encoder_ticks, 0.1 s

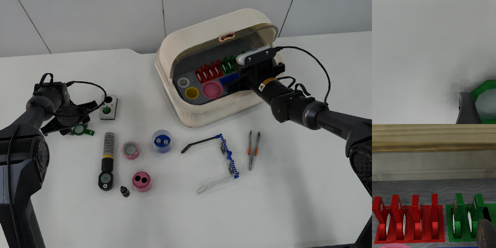R joints 16 111 -62 3 -19 -6, 516 -165 176, 85 26 -46, 29 -96 1, 11. L joints 1 134 -93 2 47 -27, 459 324 17, 8 4 -100, 45 -89 0, 37. Camera 9 43 896, 43 -5 -90, -11 -99 0
2229,3315,1337,2087,1835,1977,11,2057,3573,994,2072,2581,1741,37

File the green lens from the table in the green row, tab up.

2232,3312,1341,2078,1832,1990,10,2057,3569,994,2071,2585,1741,33
